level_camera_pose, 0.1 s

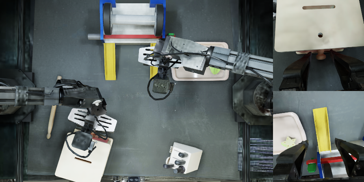R 89 769 128, -1 100 -1, -99 -1 11, 58. L -145 792 -130, -18 77 -61, -96 -1 28, 42. Camera 854, 1 100 3, 100 -1 0
R522692282499600499401499511058 L464698218482577439404499528042

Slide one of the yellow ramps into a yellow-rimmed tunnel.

R521693281499600499400500503058
